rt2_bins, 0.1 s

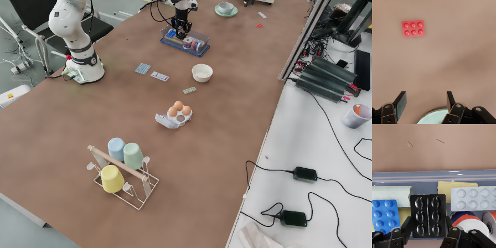R 291 2 65, 0 0 -100, 100 -4 0, 54. L 570 532 117, -1 -1 -100, -44 -90 1, 64. Camera 884 -1138 848, -24 54 -81, 89 46 4

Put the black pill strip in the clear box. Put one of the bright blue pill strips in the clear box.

0 128 128 128 128 128 128 59 131 134 127 128 128 125 70
